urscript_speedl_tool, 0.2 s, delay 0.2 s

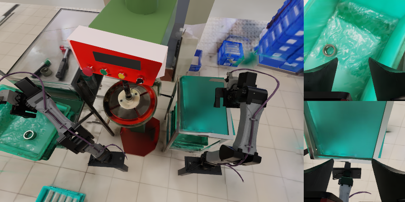R 396 669 372, 3 88 48, 100 -1 -4, 87. L -659 667 331, -89 44 -14, -20 -10 97, 69. Camera 976, 1 86 51, 100 -1 0

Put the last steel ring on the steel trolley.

speedl(in_tool([0.000, 0.000, 0.000, 0.00, 0.00, 0.00]), a=5) # right
rq_move(0) # right
speedl(in_tool([-0.062, -0.049, 0.064, 0.36, 0.03, -0.16]), a=5) # left
rq_move(49) # left
